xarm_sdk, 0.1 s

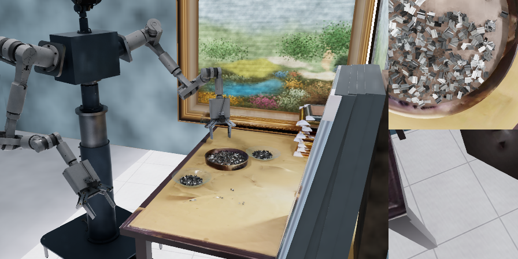R 597 -436 90, 73 1 -68, -1 -100 -3, 80. L 568 327 127, 14 -11 -98, -62 -78 0, 81. Base. Camera 1601 -1208 847, -58 74 -34, 79 62 0
right.set_servo_cartesian([596.7, -435.6, 90.4, -177.8, -46.8, -2.2])
right.set_gripper_position(848)
left.set_servo_cartesian([567.9, 327.0, 126.9, -179.9, -10.1, -38.7])
left.set_gripper_position(850)
base.move(0.0, 0.0, 0.0)

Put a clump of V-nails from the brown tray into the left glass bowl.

right.set_servo_cartesian([596.6, -435.6, 90.4, -177.8, -46.8, -2.2])
left.set_servo_cartesian([568.1, 327.1, 126.8, -179.9, -10.1, -38.6])
base.move(9.8, 0.1, -0.9)
